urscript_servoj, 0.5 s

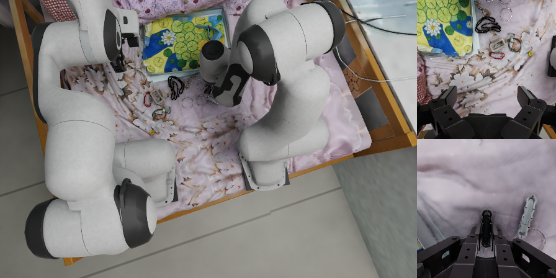R joints 1 16 15 -161 -45 174 131, 307 -62 27, 0 0 -100, -90 44 0, 13. L joints 0 -40 0 -153 1 113 46, 335 220 339, -1 2 -100, -100 3 1, 85. Camera -102 9 1214, 15 -2 -99, -14 -99 0
servoj([0.0208, 0.2754, 0.2614, -2.8014, -0.7771, 3.0437, 2.2852]) # right
rq_move(215) # right
servoj([-0.0085, -0.6896, -0.0049, -2.6660, 0.0180, 1.9695, 0.7951]) # left
rq_move(0) # left

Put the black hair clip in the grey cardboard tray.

servoj([0.0228, 0.2647, 0.2598, -2.8123, -0.7785, 3.0471, 2.2882]) # right
rq_move(255) # right
